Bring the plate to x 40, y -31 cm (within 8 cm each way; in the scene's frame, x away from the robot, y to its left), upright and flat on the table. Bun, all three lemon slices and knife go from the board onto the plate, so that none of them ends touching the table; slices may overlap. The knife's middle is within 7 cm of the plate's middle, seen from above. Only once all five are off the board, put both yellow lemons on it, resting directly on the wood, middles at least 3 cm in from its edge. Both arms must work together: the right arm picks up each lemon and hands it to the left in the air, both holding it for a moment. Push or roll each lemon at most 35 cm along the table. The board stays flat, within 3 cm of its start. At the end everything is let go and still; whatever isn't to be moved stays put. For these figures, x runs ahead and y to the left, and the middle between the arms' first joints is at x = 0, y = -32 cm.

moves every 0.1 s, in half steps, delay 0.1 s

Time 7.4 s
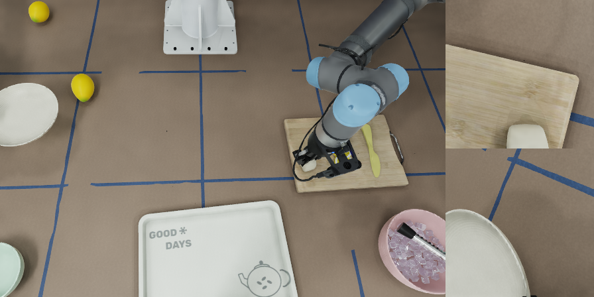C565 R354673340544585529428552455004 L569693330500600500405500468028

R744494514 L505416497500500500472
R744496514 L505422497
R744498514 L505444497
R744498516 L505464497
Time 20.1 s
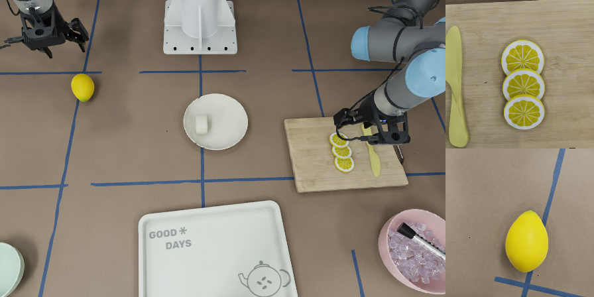C565 R393668400497600506404499471087 L597676350499599516400500495079

L500588492470492496500
L501604490469492498500
L500612492473492499500
L499598496482494499500
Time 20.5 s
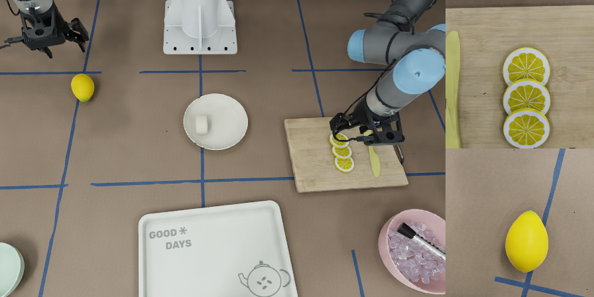C565 R393668400497600506404499471087 L597686349500600505400501492079

L499582498487496501500
L498556499494498500500
L498536501
L496520501498500499464
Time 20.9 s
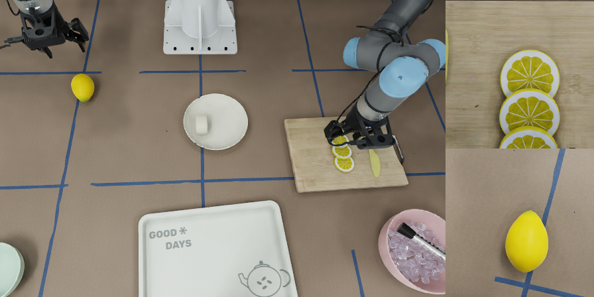C565 R393668400497600506404499471087 L597694348500600501401500490079

L496510501500500500464
L496506501500502500464
L496504501
L496502501500502500480
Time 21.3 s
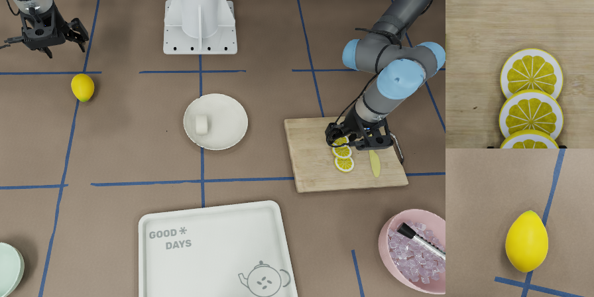C565 R393668400497600506404499471087 L598696348500600500401500490060

L496502501500502500486
L496502501500500500486
L496502501500500500486
L496502501
L496502501
L496502501
L496502501
L496502501
L498502501
L498490501
L498478501
L498456501
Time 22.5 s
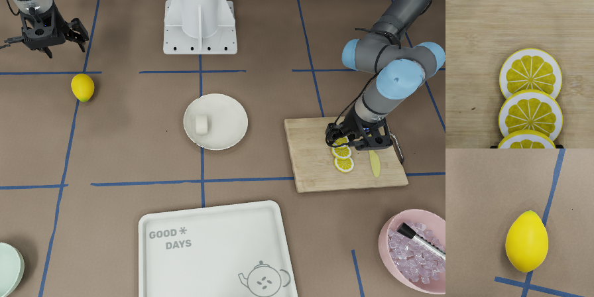C565 R393668400497600506404499471087 L597696348500600500400500490057

L498434501
L502432501
L502436501
L502454501
